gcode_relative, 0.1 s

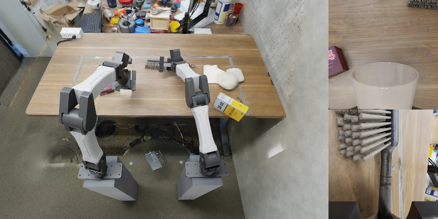R 668 -168 28, 76 2 -65, 65 -8 76, 19. L 399 152 102, 47 -1 -88, -3 -100 0, 67. Camera -185 -34 861, 52 -2 -85, -2 -100 1

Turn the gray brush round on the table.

T1 G91 G1 X0.1 Y0.1 Z-0.5 A0.0 B0.0 C0.0 S0.0
T2 G91 G1 X0.0 Y0.0 Z0.0 A0.0 B0.0 C0.0 S26.9
